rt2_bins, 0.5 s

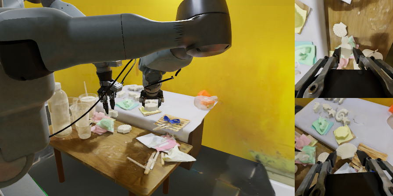R 545 -48 119, 43 40 -81, 69 -73 1, 60. L 415 90 97, 2 -11 -99, -98 -20 0, 35. Camera -167 -687 540, 68 63 -37, 68 -73 1

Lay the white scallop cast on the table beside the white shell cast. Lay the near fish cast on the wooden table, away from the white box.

0 79 124 107 129 128 176 208 89 89 118 128 127 148 255
